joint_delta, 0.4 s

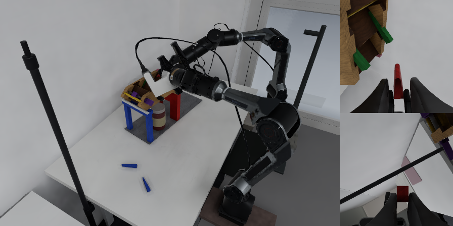R joints 37 101 -94 51 28 57, 374 98 338, 46 82 -33, -49 -7 -87, 9. L joints -14 74 -66 -52 27 -55, 376 126 335, 75 -55 -36, 48 8 87, 18. Camera -27 787 775, 38 -68 -63, -87 -49 0

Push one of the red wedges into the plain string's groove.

R504497496499506500491 L525459516511528486501
